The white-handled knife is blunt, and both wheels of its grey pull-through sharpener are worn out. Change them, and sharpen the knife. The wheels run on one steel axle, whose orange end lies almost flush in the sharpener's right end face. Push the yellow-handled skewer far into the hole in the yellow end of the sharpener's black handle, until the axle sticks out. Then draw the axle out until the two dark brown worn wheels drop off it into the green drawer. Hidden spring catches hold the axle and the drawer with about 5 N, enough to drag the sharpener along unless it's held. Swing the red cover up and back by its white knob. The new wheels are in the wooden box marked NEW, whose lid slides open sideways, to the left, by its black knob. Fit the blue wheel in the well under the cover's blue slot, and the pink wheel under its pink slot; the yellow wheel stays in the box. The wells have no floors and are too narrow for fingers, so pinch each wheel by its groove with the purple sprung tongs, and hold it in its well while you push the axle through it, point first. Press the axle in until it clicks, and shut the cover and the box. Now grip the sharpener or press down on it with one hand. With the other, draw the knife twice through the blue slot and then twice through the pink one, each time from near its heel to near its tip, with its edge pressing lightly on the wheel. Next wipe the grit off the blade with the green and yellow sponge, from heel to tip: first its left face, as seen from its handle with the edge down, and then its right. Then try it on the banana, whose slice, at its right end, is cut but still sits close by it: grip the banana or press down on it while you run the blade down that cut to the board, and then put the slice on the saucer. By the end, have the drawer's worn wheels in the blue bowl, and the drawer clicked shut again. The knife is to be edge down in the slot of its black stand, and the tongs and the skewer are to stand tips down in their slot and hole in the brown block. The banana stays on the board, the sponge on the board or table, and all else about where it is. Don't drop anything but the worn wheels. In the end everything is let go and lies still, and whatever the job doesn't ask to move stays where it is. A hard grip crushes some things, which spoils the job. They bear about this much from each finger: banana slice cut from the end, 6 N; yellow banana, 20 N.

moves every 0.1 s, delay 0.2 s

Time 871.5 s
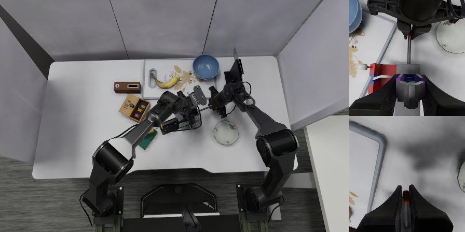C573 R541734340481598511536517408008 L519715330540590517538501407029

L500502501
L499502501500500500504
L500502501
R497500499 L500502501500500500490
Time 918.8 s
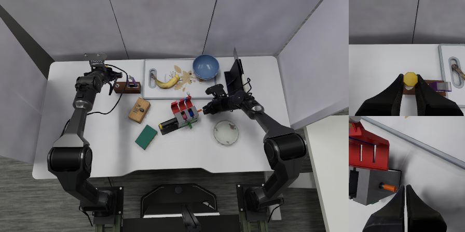C573 R532732335448584515578539549000 L427703368503577564600497499015

L500491505504500501490
L500491505504500500490
L500491505504500500490
L500491505504500500490
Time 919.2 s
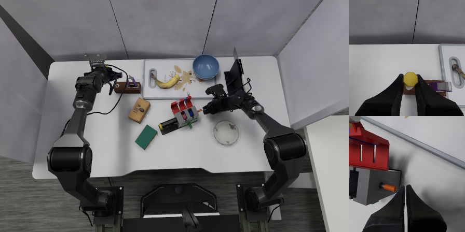C573 R532732335448584515578539549000 L427703368503577564600498499015

L499491505504500501490
L499491505504500501490
L500491505504500501490
L500491505504500500490
L500491505504500500490
L500491505504500500490
L499491505504500501490
L499491505504500501490
L499491505504500501490
L500492505504500500490
L500491505504500500490
L500491505504500500490
L499491505504500501490
L499491505504500501490
L499492505504500501490
L500491505504500500490
L500492507504500500490
L500493508504500501490
L500495509504500501490
L500497509504500501490
L500499509504500500490
L500501508504501500490
L500501507504501500490
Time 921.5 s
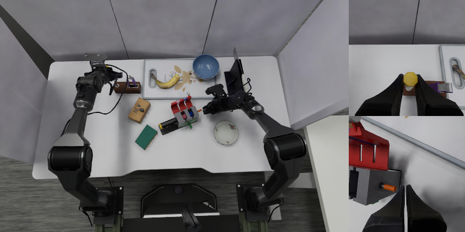C573 R532732335448584515578539549000 L427705369503577564600497499015

L500500506504500501490
L499498506504500500490
L499499506504500500490
L499500506504500500490
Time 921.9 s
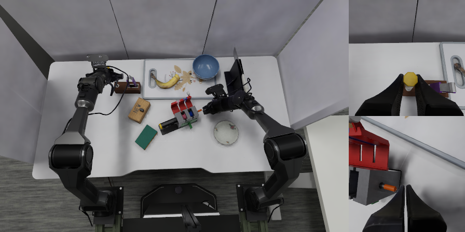C573 R532732335448584515578539549000 L427708369503577564600498498015

L499500506505500500490
L499500506505499500490
L500500506504499500490
L500499507504499500490
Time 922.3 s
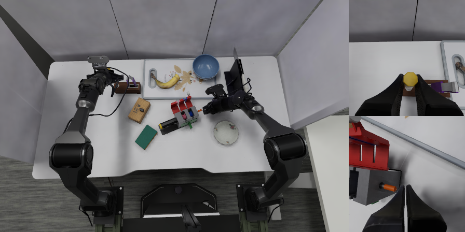C573 R532732335448584515578539549000 L427710369503577564600498498015

L499499507504500500490
L499500506505500500490
L499498506505500501490
L499495507505500501490
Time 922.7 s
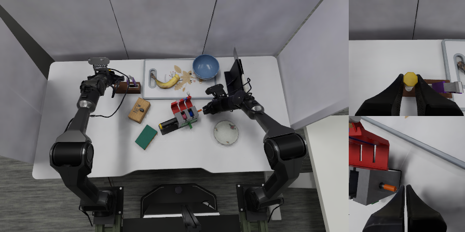C573 R532732335448584515578539549000 L427713369503577564600498498015

L500500500500500500490
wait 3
L499499501500500500531
L499499501500500500531
L500499501501500500525
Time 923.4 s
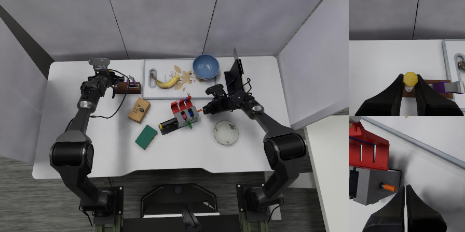C573 R532732335448584515578539549000 L427713369503577564600498498030

L500496503502500500506
L500495504
L499493504503500500500
L499493504503500500500
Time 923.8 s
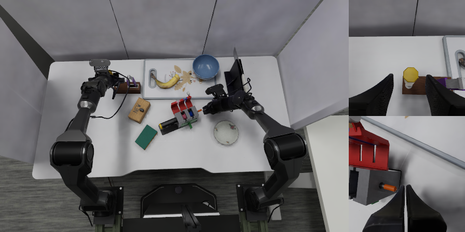C573 R532732335448584515578539549000 L427715368503578562600497498045

L500493505503500500500
L500493505503500500500
L499487500503500500500
L499480496503500500500
L503470487503501501507
L507461480502503501507
L527474474499513504500
L547491470495522506500
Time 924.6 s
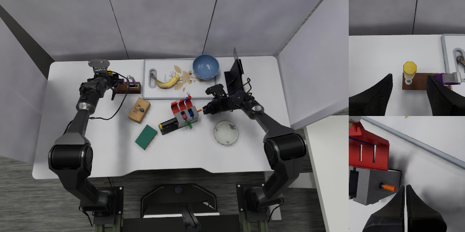C573 R532732335448584515578539549000 L428710364504579562600497497051

L561506466493529508500
L566511462492532508500
L565511458493534507500
L563509455493535507500
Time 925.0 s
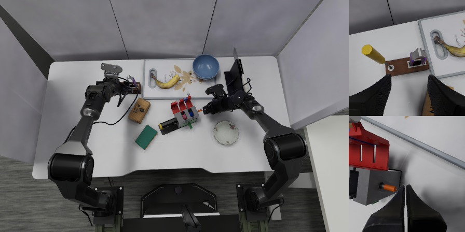C573 R532732335448584515578539549000 L445711353514585550595502470051

L560508451494536506500
L557508448494536505500
L553507444494537504500
L551506441494538504500
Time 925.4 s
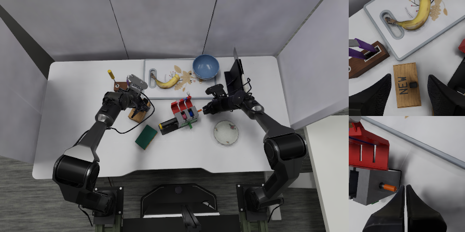C573 R532732335448584515578539549000 L468717335526592529572502430051

L544508447496533503500
L537511455497529501500
L525513476499517500500
L517514492501508499500
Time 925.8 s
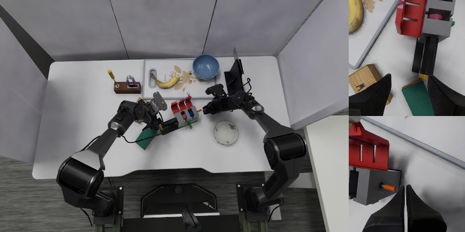C573 R532732335448584515578539549000 L482721319530595513544498410051

L510510502
L506504505
L504499506503500498500
L504497506503500498500
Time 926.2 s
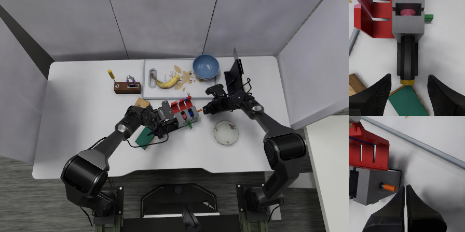C573 R532732335448584515578539549000 L485726316530595509538496407051

L504497506503500498500
L503497506503499498500
L503497506503499499500
L503497506
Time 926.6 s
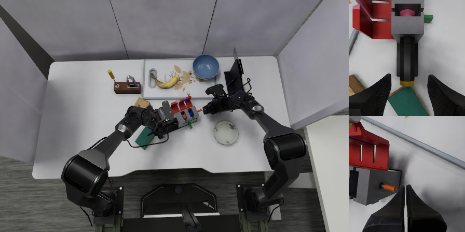C573 R532732335448584515578539549000 L486726316531595509537496407051

L503497506503499499500
L503497506503500499500
L503497506503500499500
L503497506503500499500
L503497506503499499500
L503496506503499499500
L502497506
L502497505
L502497505
L502497505
L502497505
L502497505
L501497505
L501497503
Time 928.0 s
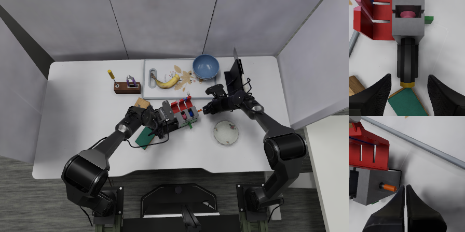C573 R532732335448584515578539549000 L486726317531594510538497407051

L501498503
L501498502
L501498502
L503503504
L505508505
L507515506501500499489
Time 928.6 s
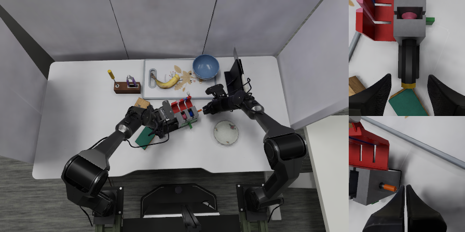C573 R532732335448584515578539549000 L486726317531594510538498407051

L509520507501501499489
L509518506501501498493
L508516504
L505509501
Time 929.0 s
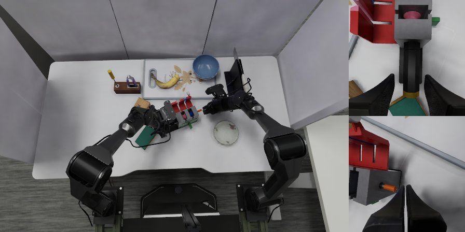C573 R532732335448584515578539549000 L488731319532594511538498407041

L503505500
R497500499 L501502498499500500460
R493500498 L501501498499500500460
R490500497 L500501499499500500474
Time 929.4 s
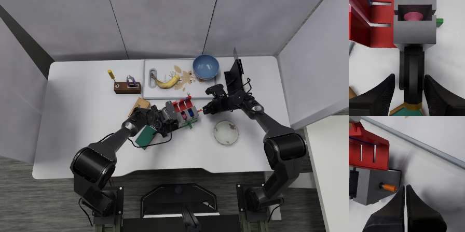C573 R532732335448584515578539549000 L489733320532594512537499407027

R489500497 L500501499499500500476
R489500497 L500501499499500500476
R489500497 L500501499499500500476
R488500496 L501501499
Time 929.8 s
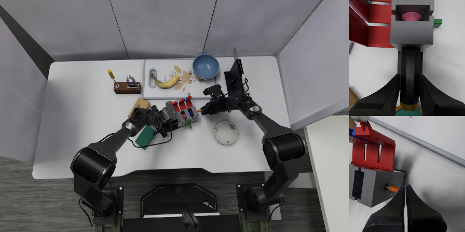C573 R529732334448584515577539550000 L489733320532594512537499407025

R488500496 L503501500
R488500496 L504501500
R488500496 L505501501
R488500495 L506501501
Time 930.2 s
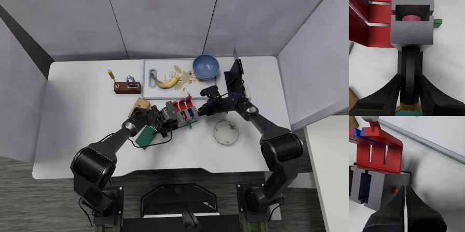C573 R526732333448584515577539550000 L490733320532594511537498407025

R486500493 L507501502
R485499492 L508500502
R484499491 L509500503
R487499492 L509500502
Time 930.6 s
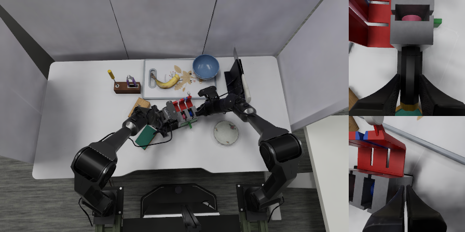C573 R523732333448584517579538549000 L490733320532594510537498407025

R489499492 L508500502
R489498492 L508500502
R489498492498498502500 L508500502
R496496494498498502500 L507500502
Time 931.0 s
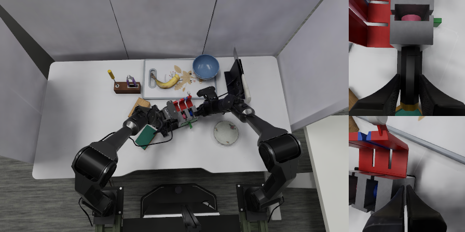C573 R523733334449584518579538548000 L490733320531594510537497407025

R503495497499497501500 L506501501
R512491500499497501500 L504501501
R521488505 L503501500
R521473507 L502501500
R518458508 L501501500
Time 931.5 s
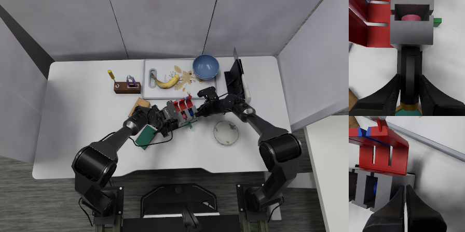C573 R525732333448584515578540548000 L490733320531594510537497407025

R505453507501500495526 L499501499
R496455507501501489526 L498501499
R482464514504506480519 L498501499
R470471518509509474500 L499501499
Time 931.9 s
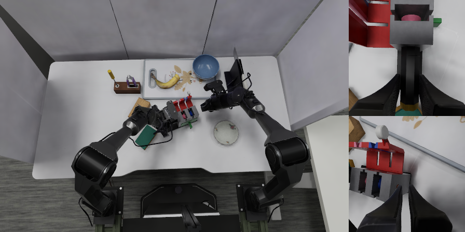C573 R529720337451586516580537548023 L490733320532594510537498407025

R465474524514513476500 L499501498
R465476528518515481500 L499501499
R478490524514511488500 L498501499
R489503518508507494500 L499501499
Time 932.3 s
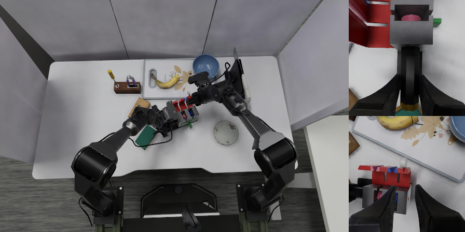C573 R516712343476592531590509543026 L490733320532594511537498407025

R497507510503503497500 L499501499
R500503508502502499500 L499501499
R499497507503501500500 L499501499
R499494507504501501500 L498501499
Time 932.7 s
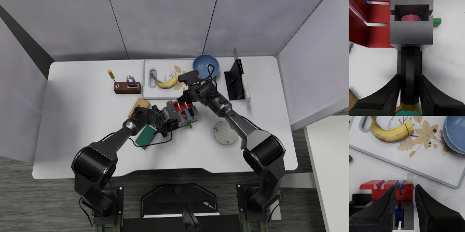C573 R513714345483592536592502539026 L490733320532594511537498407025

R500494506503500501500 L499501499
R500494506503500501500 L499501499
R500495505 L499501498
R499495504 L499501499
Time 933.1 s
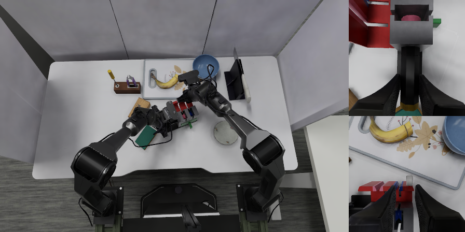C573 R513714346483591537592502538026 L490733320532594511537498407025

R499494504 L499501498
R499495504 L499501498
R499495504 L499501499
R499495504 L499501499
R500495504 L499501499
R500495504 L499501498
R500495504 L499501498
R499495504
R499495504
R499495504 L499501499
R500495504
R500495504
R500495504
R500495503 L500501498
R500495503
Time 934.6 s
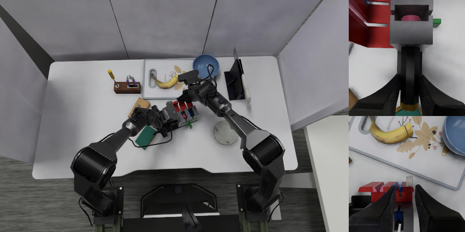C573 R513714346482591537592502539026 L490733320533594511537498407025

R500496503
R500496503
R500501507502501500494
R500507510503501500494
R499512513503501500500
R500515515503502500500
R501511511502502500487
R502505508501501500487
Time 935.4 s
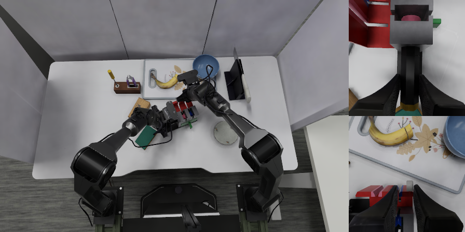C573 R512717348482590539592501538020 L490733320533594511537498407025

R501500505501501500494
R500499504
R500499504
R500499504
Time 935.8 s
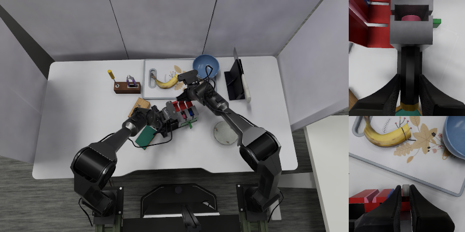C573 R513719349483591539593501538010 L490733320533594511538498407025

R500499504
R500499504
R502496498
R504493493
R507490486
R509487478
R511488474
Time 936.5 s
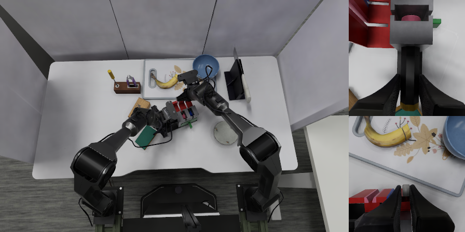C573 R513718348483590540593501538010 L490733320533594511538498407025

R512491472
R512495471
R512499470
R512503471
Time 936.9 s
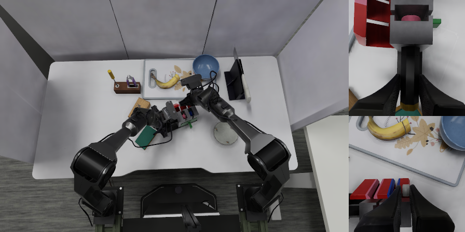C573 R516714341482590540593501538010 L490733320533594511538498407025

R512506471
R512510471
R511514471
R511517474
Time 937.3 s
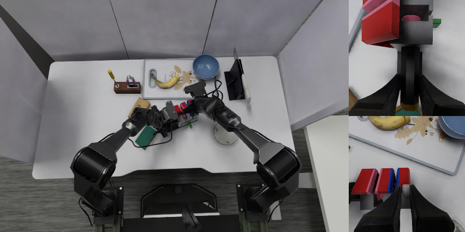C573 R519714333482589541593501538010 L490733320533594511538498407025

R510519476
R509519480
R507518483
R505514488
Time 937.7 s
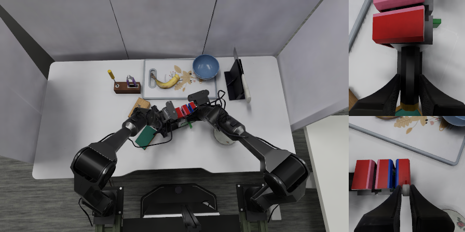C573 R522718326482589542593501538010 L490733320533594511538498407025

R503511492
R501507496
R500505498
R500504499500500500520
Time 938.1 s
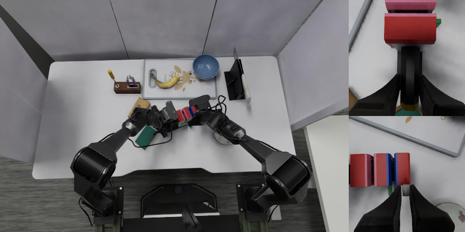C573 R523720324483590540593500537010 L490733320533594511538498407025

R500504499500500500520
R501504498499500500513
R502503497
R502503497
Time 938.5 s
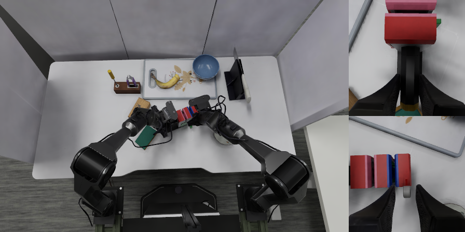C573 R523720324483590541593501537029 L490733320533594511538498407025

R502503497
R502503497
R504498491
R506492486
R496487477500497504500
R486484469501494509500
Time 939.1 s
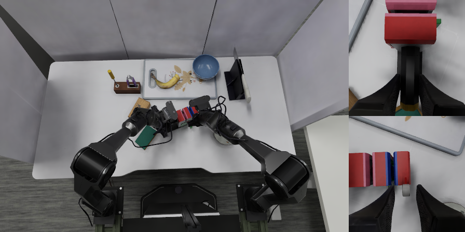C573 R524721323483590540593501537029 L490733320533594511538498407025

R461492464503489518500
R440499463506485527500
R438509471514490530500
R446511478516495529500
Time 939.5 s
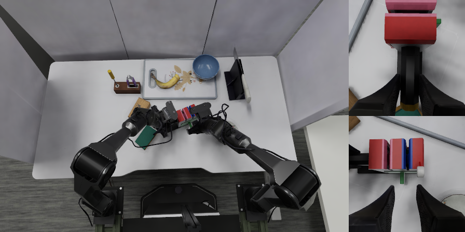C573 R516719312466586538588515545029 L490733320533594511538498407025

R466509489516501521500
R498519500521508507500
R527530510525517495500
R546534515525519486500
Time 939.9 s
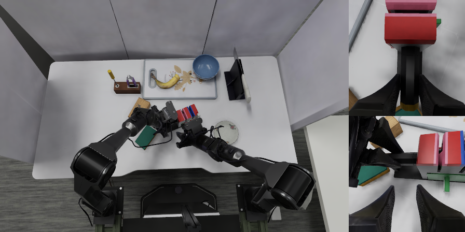C573 R503724306445567549581530551029 L490733320533594511538498407025

R552530516523517481500
R532520517515510486500
R513514517509504492500
R500506511504501497500
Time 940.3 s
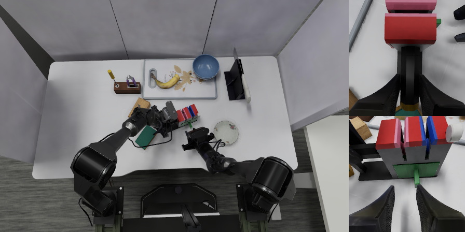C573 R518736311467560573593505537029 L490733320533594511538498407025

R496500507
R495497504
R496497503
R497497502
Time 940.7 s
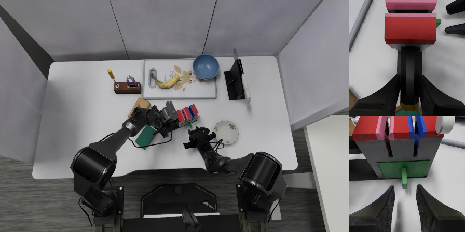C573 R518738312470559575593502536029 L490733320533594511538498407025

R497496502
R497496502
R497497502
R497497502
R497496502
R497497502
R497497502
R497497502
R497496502
R497497502
R497497502
R497497502
R497497502
R497497502
R497497502
R497498501
R498499500
hold
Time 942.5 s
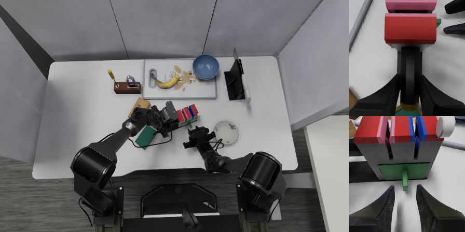C573 R518738313470558575593501537029 L490733320533594511538498407025

hold
R498502504500498500500
R496505508
R494507513500498500493
R493509515500498501493
R494509513500499501495
